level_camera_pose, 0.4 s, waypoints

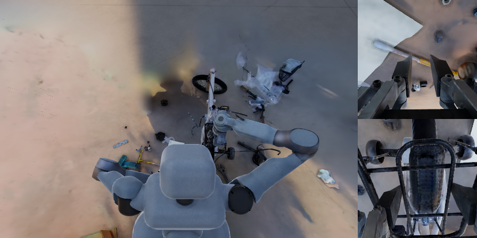R 238 1154 545, 2 99 17, -100 0 6, 60. L -155 1492 418, -21 85 48, -92 0 -40, 23. Camera 1565, 1 86 51, 100 -1 0
R560788386502599517400500506060 L461873354479585548408500460023

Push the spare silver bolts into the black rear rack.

R560788386501599517400500506019 L454880353477586547410500456022
